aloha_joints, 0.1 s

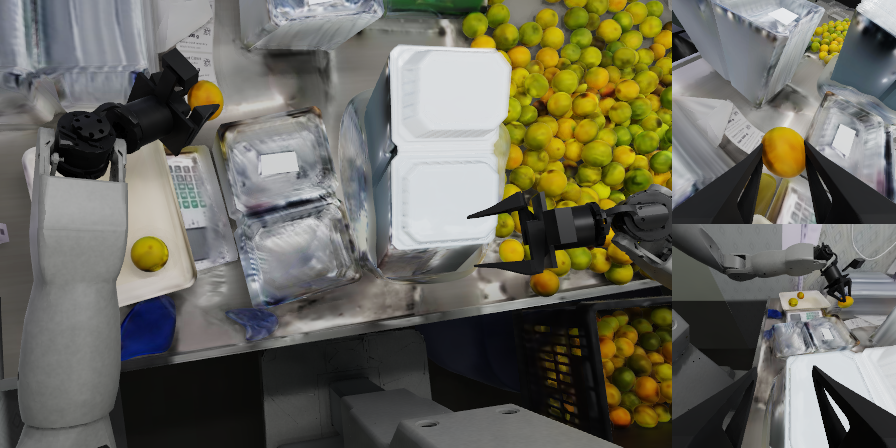R joints -27 -63 45 128 -45 -22 42, 377 -41 283, -4 91 -41, 100 4 1, 66. L joints 11 46 -6 -93 19 32 54, 633 334 185, 52 -64 -56, -77 -63 2, 46. Torso joints -310. Base. Camera 329 296 901, 13 -21 -97, -9 -98 20
[0.189, 0.799, -0.110, -1.617, 0.339, 0.551, 0.943, 0.51, -0.471, -1.098, 0.788, 2.238, -0.787, -0.382, 0.739, 0.74, -0.310, 0.000, 0.000, 0.000]

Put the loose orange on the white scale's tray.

[0.119, 0.785, -0.034, -1.650, 0.332, 0.580, 0.909, 0.46, -0.471, -1.098, 0.788, 2.238, -0.787, -0.382, 0.739, 0.75, -0.310, 0.000, 0.000, 0.000]
